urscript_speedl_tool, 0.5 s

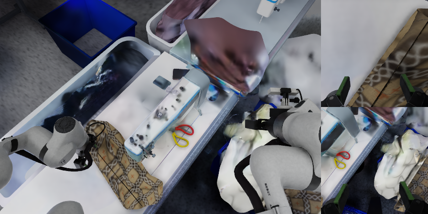R 346 752 363, -2 86 51, 100 2 0, 86. L -330 1101 360, 0 100 0, 31 0 95, 86. Camera 1161, 0 87 49, 100 0 0

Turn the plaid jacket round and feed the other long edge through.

speedl(in_tool([0.000, 0.000, 0.000, 0.00, 0.00, 0.00]), a=5) # right
rq_move(0) # right
speedl(in_tool([-0.005, 0.002, -0.002, 0.01, 0.00, 0.49]), a=5) # left
rq_move(0) # left
